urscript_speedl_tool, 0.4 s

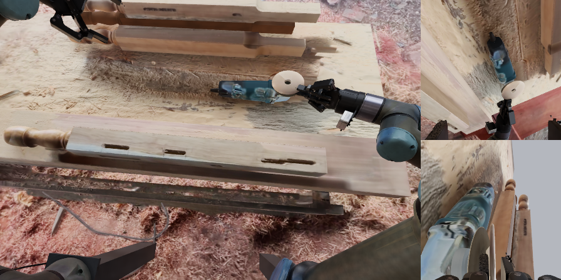R 268 641 396, -84 24 49, -17 -97 19, 14. L -235 381 425, 75 66 -8, 33 -27 90, 88. Camera 750, -4 94 33, 100 4 0

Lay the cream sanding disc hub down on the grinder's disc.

speedl(in_tool([0.010, -0.006, -0.024, 0.02, 0.00, 0.01]), a=5) # right
rq_move(218) # right
speedl(in_tool([0.000, 0.000, 0.000, 0.00, 0.00, 0.00]), a=5) # left
rq_move(0) # left
